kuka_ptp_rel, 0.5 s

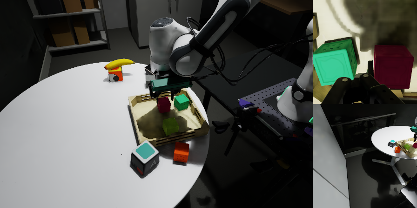R joints -10 29 -18 -119 12 144 66, 498 -280 75, 1 0 -100, 98 -19 1, 66. Camera 801 263 653, -31 -65 -70, -90 44 0

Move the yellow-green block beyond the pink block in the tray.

PTP_REL {A1 5.80, A2 -2.23, A3 0.84, A4 -2.61, A5 -0.88, A6 0.63, A7 4.37}
GRIP(72.2)
